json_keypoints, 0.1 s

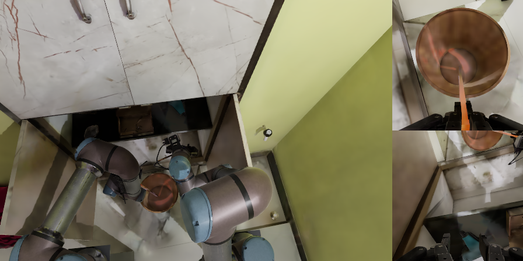R 474 -93 975, 57 -10 -82, 17 99 0, 44. L 451 196 404, -9 -18 -98, -97 26 4, 9. Camera 52 -32 2183, 38 -10 -92, -9 -99 7
{"right": {"points": [406.2, -81.0, 1073.2, 468.7, -124.6, 975.2, 479.6, -61.9, 974.9]}, "left": {"points": [461.9, 217.5, 521.8, 437.2, 199.5, 404.9, 465.1, 192.1, 403.7]}}

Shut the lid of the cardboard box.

{"right": {"points": [406.2, -81.0, 1073.2, 468.8, -124.5, 975.2, 479.6, -62.0, 974.9]}, "left": {"points": [440.9, 213.9, 463.0, 425.5, 195.5, 345.0, 444.9, 190.3, 345.0]}}
